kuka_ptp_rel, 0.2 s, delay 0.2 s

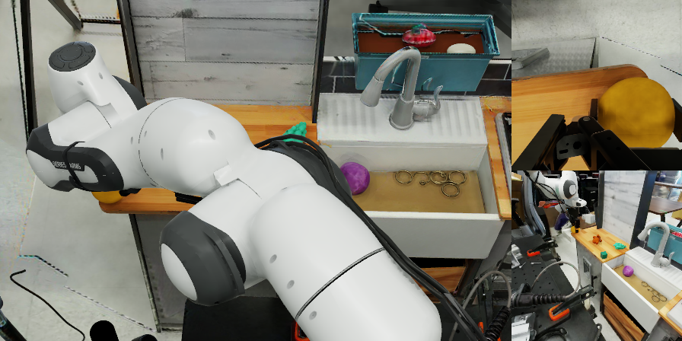R joints 41 82 1 -47 -3 129 46, 573 503 22, 0 -1 -100, 6 100 -1, 64. Camera -206 181 1232, 57 4 -82, 8 -100 0

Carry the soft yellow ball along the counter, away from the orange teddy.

PTP_REL {A1 -0.01, A2 0.39, A3 0.01, A4 0.74, A5 0.01, A6 -0.32, A7 -0.04}
GRIP(89.6)
